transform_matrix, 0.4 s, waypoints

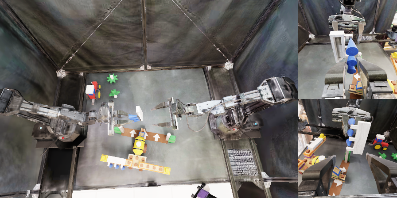R -11 -23 248, -4 97 -25, 99 7 12, 64. L -15 83 250, -1 -99 -14, -100 1 1, 19. Camera -276 10 1033, 42 -2 -91, -5 -100 0
right matrix: -0.138 0.990 -0.038 -0.011 0.239 0.070 0.969 -0.023 0.961 0.125 -0.246 0.248; gripper: 0.064
left matrix: 0.005 -1.000 -0.009 -0.015 -0.137 0.009 -0.991 0.083 0.991 0.006 -0.137 0.250; gripper: 0.019

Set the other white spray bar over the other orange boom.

right matrix: -0.005 1.000 -0.011 0.005 0.126 0.011 0.992 -0.027 0.992 0.004 -0.126 0.265; gripper: 0.065
left matrix: 0.004 -1.000 -0.009 -0.015 -0.136 0.009 -0.991 0.083 0.991 0.006 -0.136 0.250; gripper: 0.000
